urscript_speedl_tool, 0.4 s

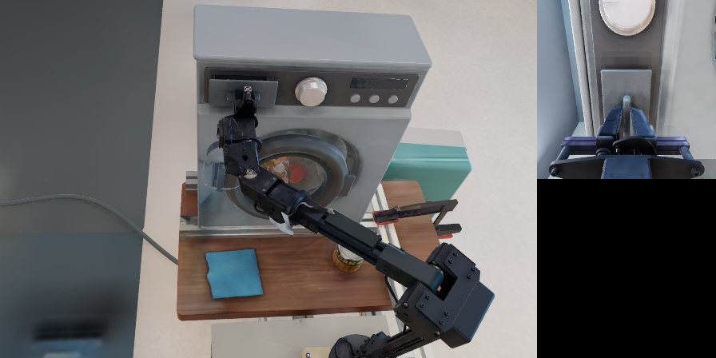R 20 496 539, -10 1 100, 0 100 -1, 7. Camera 922, 9 78 61, 99 -11 0

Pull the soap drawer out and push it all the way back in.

speedl(in_tool([-0.001, 0.001, 0.013, 0.00, 0.00, 0.00]), a=5)
rq_move(255)
